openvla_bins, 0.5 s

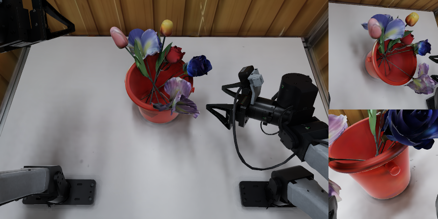R 149 -31 626, -81 -28 51, 57 -57 59, 93. L -217 -148 440, 51 -15 85, 86 -1 -52, 98. Camera 719, 0 -44 -90

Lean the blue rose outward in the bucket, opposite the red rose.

131 95 132 97 106 135 242 128 128 128 128 128 126 255
